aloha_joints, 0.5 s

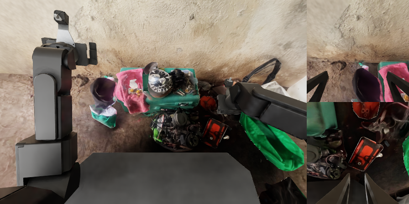R joints -32 46 65 -99 -67 -50 65, 476 -275 223, 6 1 -100, -7 -100 -1, 25. L joints 16 -12 2 109 3 -1 -64, 616 285 440, 86 12 -49, 5 -99 -16, 99. Torso joints 327. Base. Camera 216 25 760, 50 0 -87, 0 -100 0
[0.271, -0.213, 0.038, 1.899, 0.053, -0.021, -1.125, 0.99, -0.562, 0.809, 1.129, -1.727, -1.173, -0.876, 1.129, 0.25, 0.327, 0.000, 0.000, 0.000]

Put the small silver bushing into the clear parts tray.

[0.271, -0.213, 0.038, 1.899, 0.053, -0.021, -1.125, 0.99, -0.444, 0.824, 1.129, -1.771, -1.176, -0.900, 1.036, 0.30, 0.327, 0.000, 0.000, -0.001]
